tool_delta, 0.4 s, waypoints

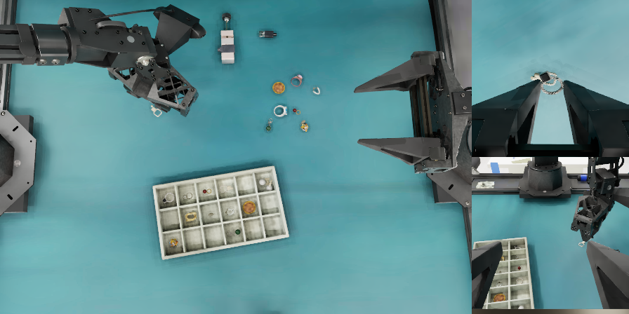R 169 521 161, -100 9 -1, -1 0 100, 64. L -145 749 260, -4 100 -2, 88 3 -47, 17. Camera 794, 0 98 20, 100 0 0

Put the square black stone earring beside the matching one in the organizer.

R501500500500500500500 L454534487499504531485
